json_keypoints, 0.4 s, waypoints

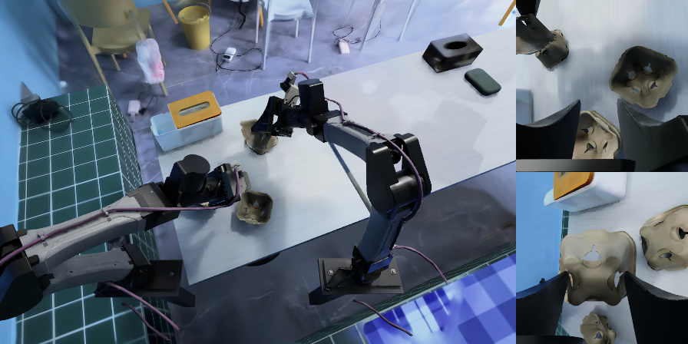R 405 -33 152, 41 78 -47, 34 -62 -71, 68. L 209 50 154, 46 -72 -53, -88 -29 -37, 45. Camera -142 -7 858, 49 -2 -87, -1 -100 1
{"right": {"points": [355.1, -126.2, 209.0, 389.6, -5.8, 183.4, 419.5, -60.1, 120.6]}, "left": {"points": [154.7, 136.1, 217.2, 180.7, 40.7, 142.0, 238.0, 59.5, 165.8]}}

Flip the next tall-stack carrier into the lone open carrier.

{"right": {"points": [310.1, -139.8, 213.0, 359.1, -24.8, 212.8, 369.2, -50.7, 148.2]}, "left": {"points": [172.2, 164.8, 210.3, 192.0, 48.6, 170.6, 251.3, 72.5, 183.9]}}
